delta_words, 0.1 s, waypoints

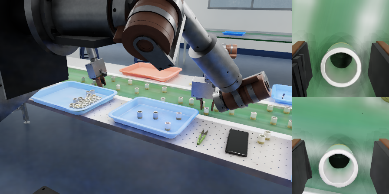R 285 449 1007, 8 97 25, 95 1 -33, 40. L -260 458 1341, 25 96 -8, -27 -1 -96, 40. Camera 478, 0 37 93, 100 0 0

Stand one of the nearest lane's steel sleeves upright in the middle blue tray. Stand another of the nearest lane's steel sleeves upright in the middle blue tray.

R down 2 away 1 tipaway 0 close 26 L down 2 tipaway 0 close 26
